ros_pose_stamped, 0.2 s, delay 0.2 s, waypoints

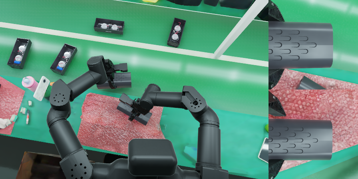R 375 69 33, 7 17 -98, 91 -42 -1, 92. L 549 214 100, 3 -21 -98, -99 -15 1, 93. Camera 61 56 1315, 34 2 -94, 10 -99 1
right_pose: {position: {x: 0.3753, y: 0.0687, z: 0.0334}, orientation: {x: -0.839, y: -0.537, z: -0.075, w: 0.053}}
right_gripper: {position: 0.0917}
left_pose: {position: {x: 0.5489, y: 0.2136, z: 0.1000}, orientation: {x: 0.754, y: -0.648, z: 0.081, w: 0.073}}
left_gripper: {position: 0.0926}

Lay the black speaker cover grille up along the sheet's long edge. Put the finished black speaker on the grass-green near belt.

right_pose: {position: {x: 0.3907, y: 0.0746, z: 0.0326}, orientation: {x: -0.794, y: -0.601, z: -0.072, w: 0.052}}
right_gripper: {position: 0.0805}
left_pose: {position: {x: 0.5641, y: 0.2125, z: 0.0923}, orientation: {x: 0.711, y: -0.695, z: 0.073, w: 0.074}}
left_gripper: {position: 0.0803}
